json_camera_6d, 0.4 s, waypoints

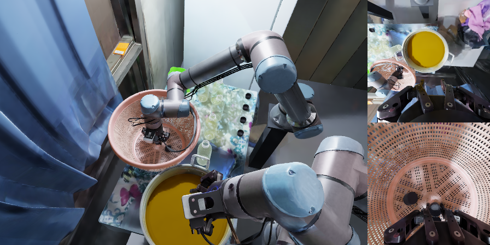R -132 94 1148, 0 55 83, -97 -20 13, 32. L 21 205 577, -48 36 80, -27 81 -52, 52. Camera 1036, 0 -55 -84
{"right": {"position": [-0.132, 0.094, 1.148], "rotation": [-0.239, 0.811, -0.534, -0.971, -0.198, 0.135], "gripper": 0.032}, "left": {"position": [0.021, 0.205, 0.577], "rotation": [0.832, 0.472, 0.291, -0.274, 0.806, -0.524], "gripper": 0.052}}

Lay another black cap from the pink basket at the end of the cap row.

{"right": {"position": [-0.114, 0.018, 1.034], "rotation": [-0.095, 0.851, -0.517, -0.995, -0.073, 0.062], "gripper": 0.000}, "left": {"position": [-0.035, 0.158, 0.679], "rotation": [0.955, 0.199, 0.218, -0.130, 0.947, -0.293], "gripper": 0.052}}
